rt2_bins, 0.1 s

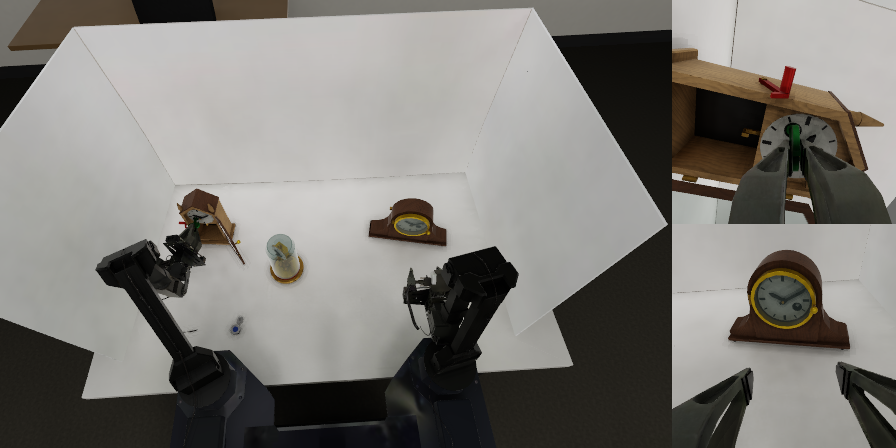R 251 -284 149, 94 -2 -33, -2 -100 0, 66. L 451 402 136, 100 -8 -2, 4 25 97, 5. Camera -163 -31 1092, 53 -1 -85, -6 -100 -2

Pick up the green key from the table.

0 128 128 128 128 128 128 0 128 128 128 96 131 128 255
